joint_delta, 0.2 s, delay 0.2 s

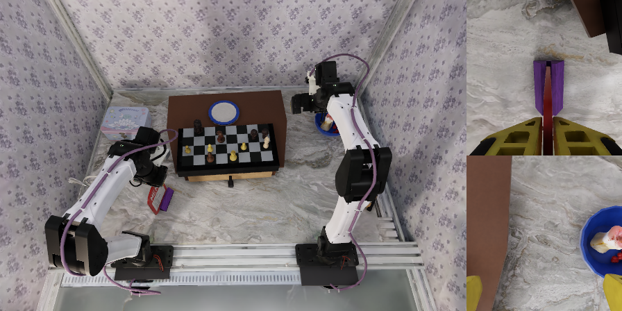R joints 3 107 100 -51 -1 0, 476 -274 206, 53 4 -85, 7 -100 0, 87. L joints -15 72 57 -67 -1 2, 222 256 136, 15 -2 -99, -25 -97 -2, 5. Camera -171 -6 974, 50 1 -86, -1 -100 -1

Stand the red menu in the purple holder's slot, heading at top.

R500500500499500500501 L500492482535501500495
